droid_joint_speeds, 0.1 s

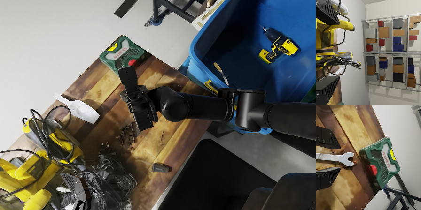R joints -24 -11 30 -99 -75 26 -89, 531 -145 63, 53 -31 -79, -56 -83 -5, 44. L joints 6 8 14 -156 12 70 -11, 482 234 269, 95 -15 -28, -15 -99 0, 108. Camera 282 27 764, 18 -25 -95, -82 -58 0

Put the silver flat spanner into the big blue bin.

[-0.02, 0.01, 0.00, 0.03, 0.01, 0.00, 0.01, 0.59, 0.00, 0.00, 0.00, 0.00, 0.00, 0.00, 0.00, 0.00]
